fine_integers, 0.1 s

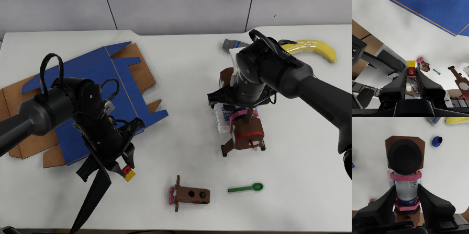R 325 -131 140, 8 1 -100, 17 -99 1, 49. L 175 129 149, -32 -21 -92, 74 -66 -11, 20. Camera -11 -21 851, 40 5 -92, 1 -100 -5
32550,-13104,14027,-31275,-2610,-1319,4921,17486,12897,14940,27428,12683,-5980,1961

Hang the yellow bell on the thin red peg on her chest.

33138,-12922,14624,-31134,-2483,-1745,488,18150,11579,15943,28235,10108,-5395,1408
